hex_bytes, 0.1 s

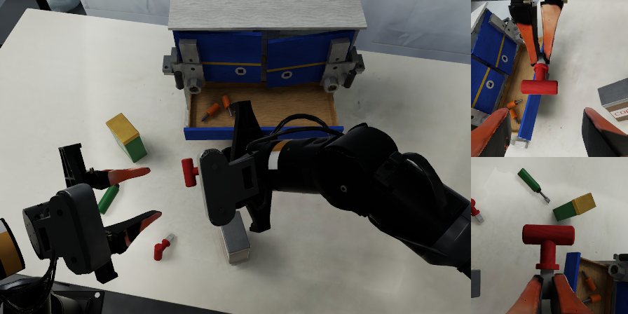R -19 445 221, -57 74 35, -16 -52 84, 9. L -115 419 170, 73 44 53, 21 59 -78, 53. Camera 704, 1 88 47, 100 -1 0

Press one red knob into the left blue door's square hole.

8117FF7F57F98177D4FFF800800800800800800776
